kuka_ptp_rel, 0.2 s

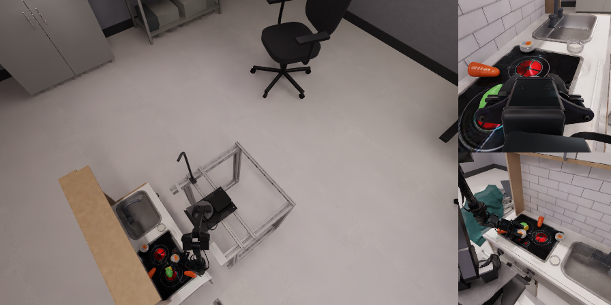R joints 55 39 35 118 -76 -8, 230 89 46, 48 -80 -37, -87 -48 -11, 41. Camera 106 360 1350, -29 -40 -87, -80 59 0

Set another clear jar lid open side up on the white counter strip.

PTP_REL {A1 -3.70, A2 -3.53, A3 0.23, A4 0.40, A5 0.94, A6 13.18}
GRIP(0.0)
